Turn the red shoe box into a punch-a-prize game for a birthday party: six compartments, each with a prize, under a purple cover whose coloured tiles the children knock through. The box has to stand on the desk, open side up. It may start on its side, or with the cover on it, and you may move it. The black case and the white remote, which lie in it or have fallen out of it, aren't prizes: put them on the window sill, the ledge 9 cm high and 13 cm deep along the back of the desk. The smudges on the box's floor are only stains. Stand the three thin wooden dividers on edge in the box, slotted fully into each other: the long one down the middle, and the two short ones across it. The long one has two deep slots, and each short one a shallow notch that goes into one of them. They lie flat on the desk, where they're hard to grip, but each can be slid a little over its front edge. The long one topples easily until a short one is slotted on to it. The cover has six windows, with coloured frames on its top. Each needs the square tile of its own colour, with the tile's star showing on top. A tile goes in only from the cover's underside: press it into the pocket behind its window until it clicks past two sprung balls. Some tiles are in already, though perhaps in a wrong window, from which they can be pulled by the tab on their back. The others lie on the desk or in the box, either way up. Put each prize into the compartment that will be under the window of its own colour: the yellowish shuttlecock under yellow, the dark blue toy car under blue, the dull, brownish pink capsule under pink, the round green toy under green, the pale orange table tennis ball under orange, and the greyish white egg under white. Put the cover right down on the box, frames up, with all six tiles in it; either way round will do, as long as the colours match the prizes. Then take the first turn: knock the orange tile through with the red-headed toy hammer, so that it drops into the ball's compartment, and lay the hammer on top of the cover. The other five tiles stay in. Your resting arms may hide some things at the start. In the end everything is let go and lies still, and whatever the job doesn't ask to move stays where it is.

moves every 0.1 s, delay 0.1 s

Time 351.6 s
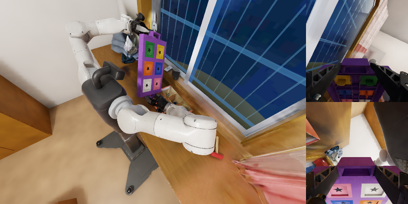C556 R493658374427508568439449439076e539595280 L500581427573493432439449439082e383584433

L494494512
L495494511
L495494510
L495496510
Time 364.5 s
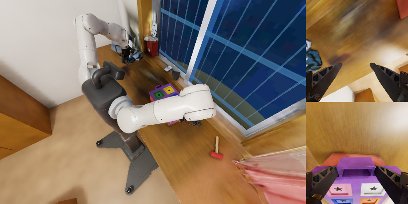C556 R560707352485595526413500451081e538582301 L437675487500600500501500400082e407569426

R503497495
R506494491
R507493488
R508493487
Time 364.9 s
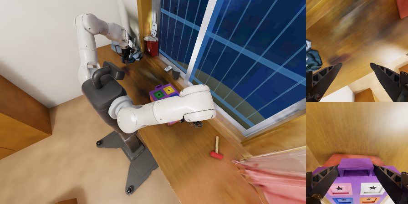C556 R561705350485595526413499451082e537581300 L437675487500600500501500400082e407569426

R508493487
R508493488
R506495492
R503492496
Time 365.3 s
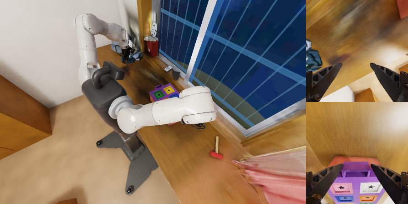C556 R564703346485595526413500451082e536580297 L437675487500600500501500400082e407569426

R501487499
R500485500
R499485500
R499485499
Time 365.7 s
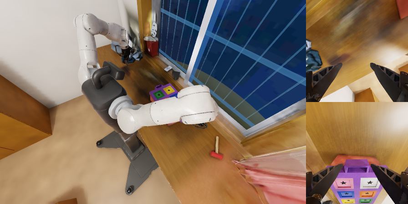C556 R564698346485595526413500451082e534578296 L437675487500600500501500400082e407569426

R500485500
R500485500
R499485500
R499491499
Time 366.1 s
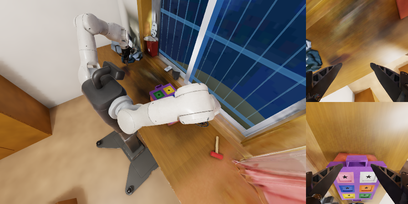C556 R564692346485595526413500451082e531575295 L437675487500600500501500400082e407569426

R499497499
R499500498
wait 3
R503502496499502500500e501500502
R513509487496507500500e504503508
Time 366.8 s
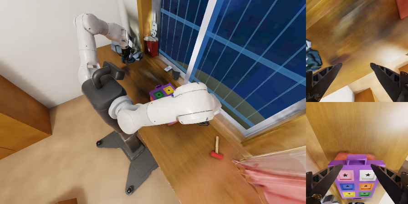C556 R564690346485595526413500451082e531574295 L437675487500600500501500400082e407569426

R528518473491514500500e510508515
R541525459487521500500e515514522
R549529448484525499500e518519527
R554530439482526497500e519525531
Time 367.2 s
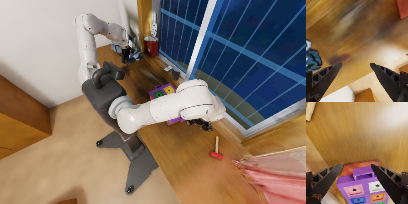C556 R576697334490598516404495473082e534577301 L437675487500600500501500400082e407569426

R556527434481526495500e520531532
R556522434480524494500e519536532
R553517440481521492500e517540530
R550513450482518491500e514541528
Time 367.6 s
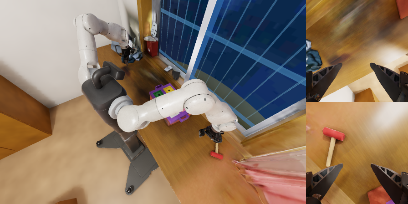C556 R598707310499600493401500511082e541589313 L437675487500600500501500400082e407569426

R544510461484514491500e511542524
R538509473487509492500e508539519
R529508483490506493500e505534514
R521507491493504495500e503526510
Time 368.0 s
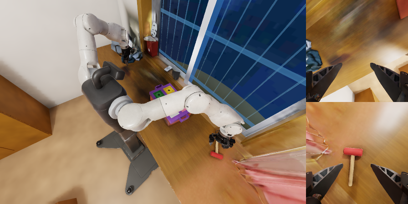C556 R615710297507596474405515529082e545604322 L437675487500600500501500400082e407569426

R512504496496501497500e501516506
R505502497e500507503
R502501499
hold
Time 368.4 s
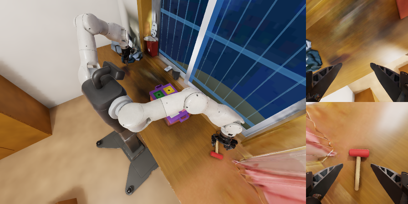C556 R619712295510595469407520530082e546610325 L437675487500600500501500400082e407569426

hold
hold
hold
R501505498500501500460
R501511497500501500460
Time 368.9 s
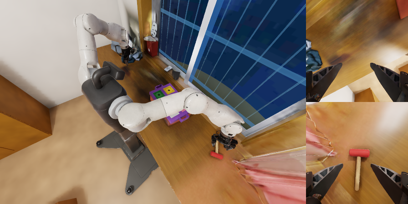C556 R620712295511595469407520530069e546611325 L437675487500600500501500400082e407569426

R500515495500501500463
R500516496500501500483
R501515495500501500494
R501511497
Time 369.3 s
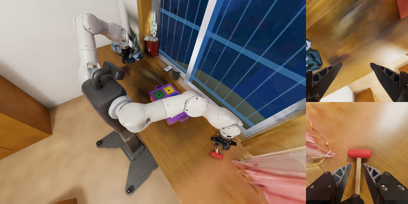C556 R620718294510595469407520531033e547615323 L437675487500600500501500400082e407569426

R500511498
R500513499
R499515498
R500515499
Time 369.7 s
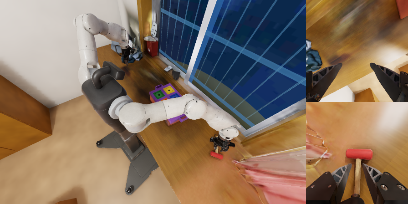C556 R620723293510595469407520532033e547620322 L437675487500600500501500400082e407569426

R500516499
R500511499
R500505499500500500467
R501501499500500500467
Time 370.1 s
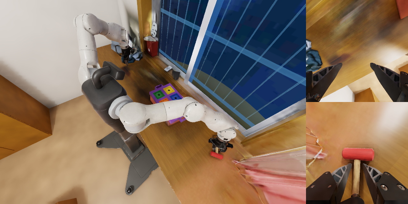C556 R620727293510595469407520531027e548624321 L437675487500600500501500400082e407569426

R500501499500500500480
R499501499500500500484
R499500499500500500484
R499500499500500500484
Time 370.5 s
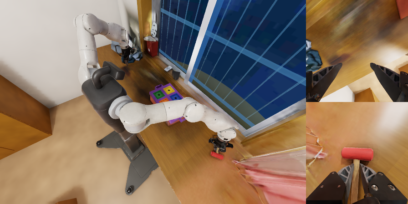C556 R620727293510595469407520531017e548624321 L437675487500600500501500400082e407569426

R499498499
R499495499
R500489499
R500485499
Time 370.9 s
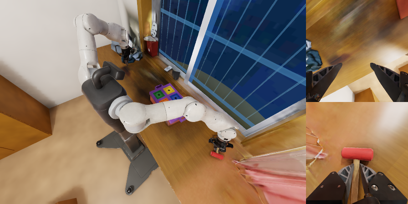C556 R620726293510595469407520531017e548623322 L437675487500600500501500400082e407569426

R500487500
R500487500
R499486499
R500484499
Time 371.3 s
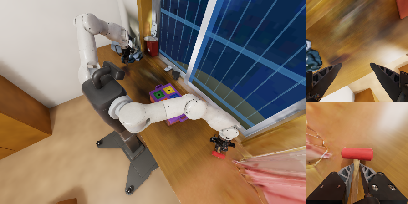C556 R620721293510595469407520531017e547618322 L437675487500600500501500400082e407569426

R499484500
R500484500
R500485499
R499485499
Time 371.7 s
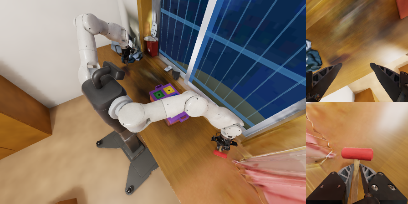C556 R620715293510595469407520531017e547613323 L437675487500600500501500400082e407569426

R499484499
R499489500
R500496499
hold
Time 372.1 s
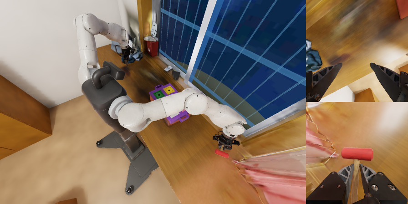C556 R620710293510595469407521531017e546609324 L437675487500600500501500400082e407569426

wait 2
R498498500501502500490e500498499
R494495503505507500490e499489497
R488490508511513499490e497478493
R481485514516519498490e495467488
